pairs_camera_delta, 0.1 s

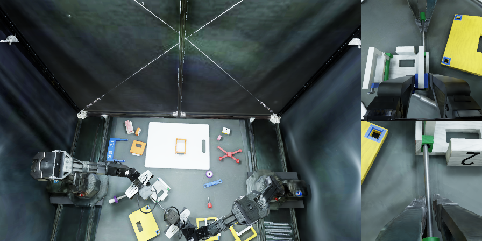R -74 462 1138, -62 -27 73, 67 -67 33, 5. L -162 365 1140, 40 67 63, -69 67 -27, 20. Camera 1254, 3 -42 -91

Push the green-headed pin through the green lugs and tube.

R: position x=-4 y=-3 z=-1 rotation rx=-0.1 ry=+0.3 rz=+0.9 grip=-5 | L: position x=-4 y=+3 z=-1 rotation rx=-0.4 ry=-0.1 rz=+0.8 grip=-20
